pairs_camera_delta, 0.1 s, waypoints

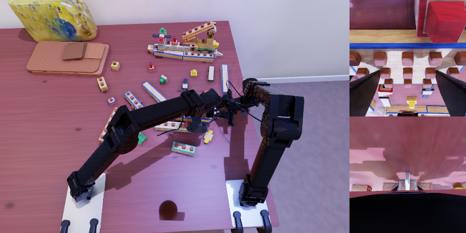R 183 -20 950, -70 28 66, -9 88 -47, 33. L 88 -35 928, 5 -4 100, -100 -8 5, 77. Camera 851, 0 -47 -88

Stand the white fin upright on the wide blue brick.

R: position x=+0 y=+1 z=+0 rotation rx=-0.4 ry=+0.5 rz=+0.0 grip=+16 | L: position x=-1 y=+0 z=+0 rotation rx=+0.2 ry=+0.0 rz=+0.0 grip=-41
